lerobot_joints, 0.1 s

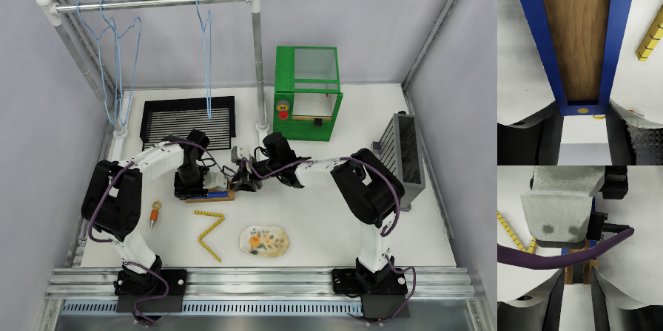R joints 39 110 57 19 -49 -27, 283 70 80, -5 93 -36, 100 5 0, 26. L joints -22 100 63 -54 -2 66, 275 233 43, -1 2 -100, -100 -2 1, 44. Camera -174 -13 980, 50 4 -87, 0 -100 -4
{"right_j1.pos": 38.9, "right_j2.pos": 110.0, "right_j3.pos": 57.0, "right_j4.pos": 18.9, "right_j5.pos": -48.7, "right_j6.pos": -27.3, "right_grip.pos": 29, "left_j1.pos": -21.9, "left_j2.pos": 99.8, "left_j3.pos": 62.7, "left_j4.pos": -54.0, "left_j5.pos": -1.5, "left_j6.pos": 65.9, "left_grip.pos": 50}

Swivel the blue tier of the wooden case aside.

{"right_j1.pos": 39.6, "right_j2.pos": 111.4, "right_j3.pos": 56.7, "right_j4.pos": 20.8, "right_j5.pos": -46.9, "right_j6.pos": -26.4, "right_grip.pos": 29, "left_j1.pos": -21.9, "left_j2.pos": 99.8, "left_j3.pos": 62.7, "left_j4.pos": -54.0, "left_j5.pos": -1.5, "left_j6.pos": 65.9, "left_grip.pos": 0}
